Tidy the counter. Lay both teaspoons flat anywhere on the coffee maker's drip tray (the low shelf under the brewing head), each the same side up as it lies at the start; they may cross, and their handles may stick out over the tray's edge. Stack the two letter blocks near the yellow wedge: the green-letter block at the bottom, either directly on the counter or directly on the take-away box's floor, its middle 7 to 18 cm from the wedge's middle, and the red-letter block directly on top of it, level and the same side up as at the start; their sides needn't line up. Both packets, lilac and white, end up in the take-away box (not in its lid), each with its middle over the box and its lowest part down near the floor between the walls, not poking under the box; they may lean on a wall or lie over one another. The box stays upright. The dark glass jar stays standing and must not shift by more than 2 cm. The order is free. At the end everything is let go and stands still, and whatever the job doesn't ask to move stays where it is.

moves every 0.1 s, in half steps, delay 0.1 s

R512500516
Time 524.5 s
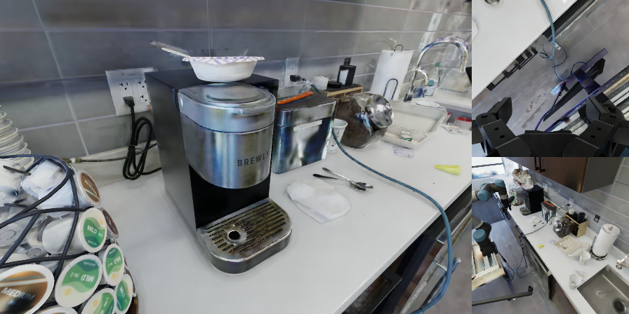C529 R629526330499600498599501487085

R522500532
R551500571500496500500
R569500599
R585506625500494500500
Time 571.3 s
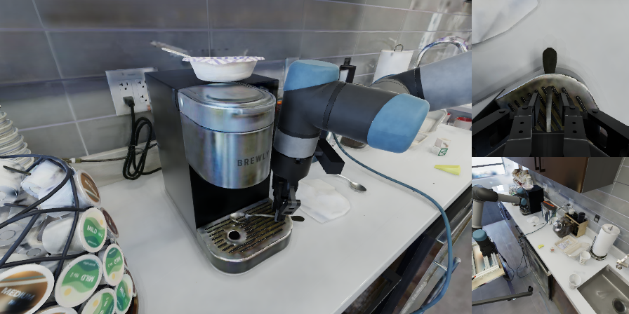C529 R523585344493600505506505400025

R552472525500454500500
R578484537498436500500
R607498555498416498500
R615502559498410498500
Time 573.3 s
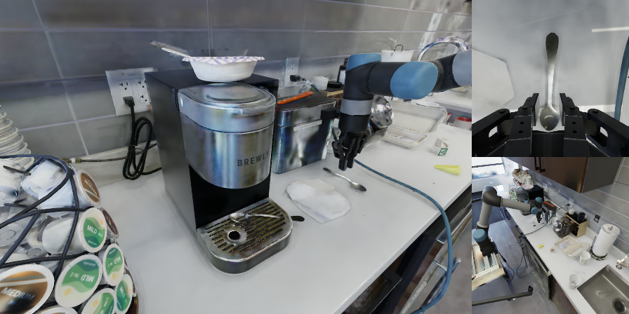C529 R584586397505599491586501551025

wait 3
R498514504500504500500
R496526510500508500500
R496538508500508500500
R498540506
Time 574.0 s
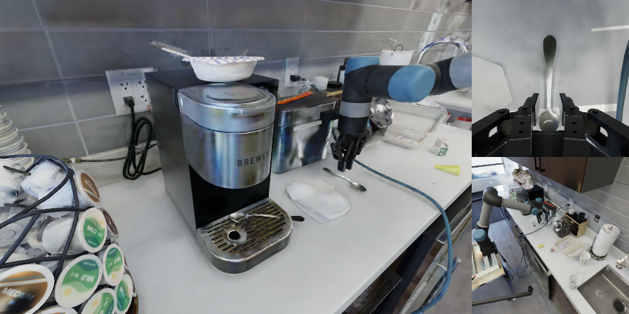C529 R584589398505599491588500548025

R500536500
R500532498
R500518496
R500510498
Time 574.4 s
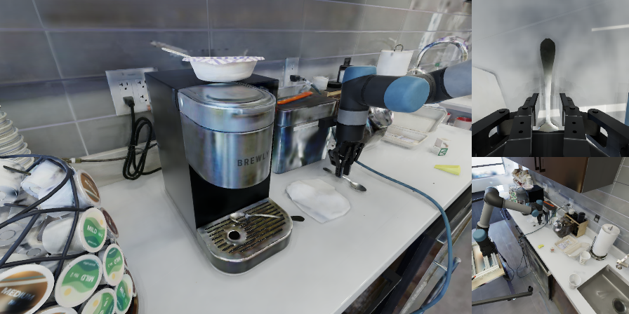C529 R583594399505599491588500547025

R500504498
R500504498
R500504498
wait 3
R500502500500500500476
R500502500500500500476
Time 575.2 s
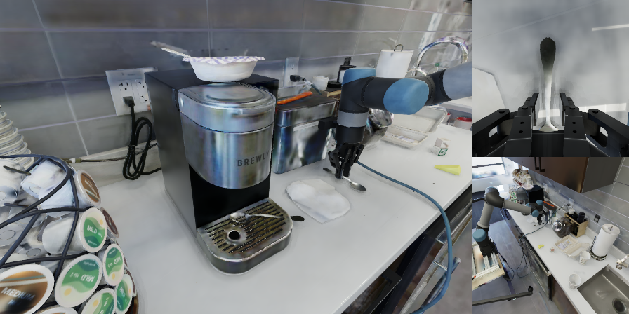C529 R584595399505599491588500547024

R500502500500500500477
R500500500500500500492
R500500500500500500492
R500498500500500500492
R498480498500506500492
R496462496500510500492
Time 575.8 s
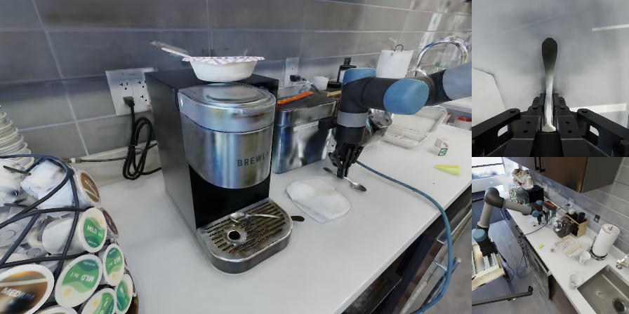C529 R584595399505599491588500547008

R474444474498534500492
R453438453498554500492
R419448419500578502492
R401460403500588502492
